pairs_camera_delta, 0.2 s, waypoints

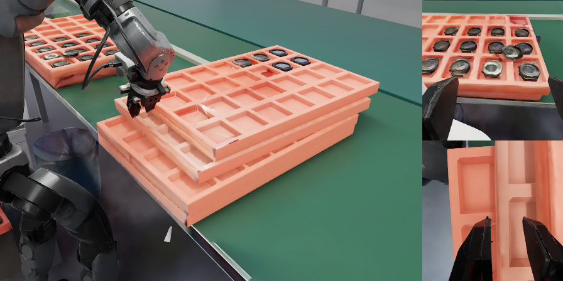R -144 -60 762, -28 50 82, 81 -33 48, 26. L -569 -296 1011, 69 -12 71, 69 40 -60, 80. Camera 460, 1 -84 -53

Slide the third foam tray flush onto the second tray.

R: position x=-1 y=+4 z=+3 rotation rx=+0.0 ry=+0.0 rz=-0.1 grip=+1 | L: position x=+0 y=+0 z=+0
